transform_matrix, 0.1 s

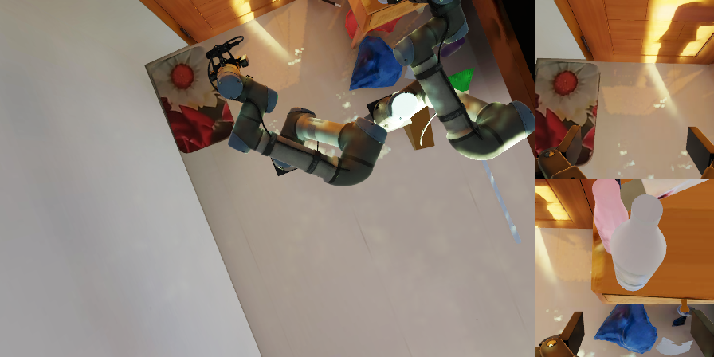R 371 -347 814, 44 -3 -90, 1 -100 4, 88. L 381 327 828, 50 0 -86, 1 -100 0, 87. Camera -63 222 2140, 0 10 -100, -37 -92 -9
right matrix: 0.898 0.015 0.440 0.371 0.033 -0.999 -0.033 -0.347 0.439 0.044 -0.898 0.814; gripper: 0.088
left matrix: 0.864 0.007 0.503 0.381 0.008 -1.000 0.001 0.327 0.503 0.003 -0.864 0.828; gripper: 0.087

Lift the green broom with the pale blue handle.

right matrix: 0.952 0.053 0.301 0.353 0.075 -0.995 -0.063 -0.396 0.296 0.083 -0.951 0.793
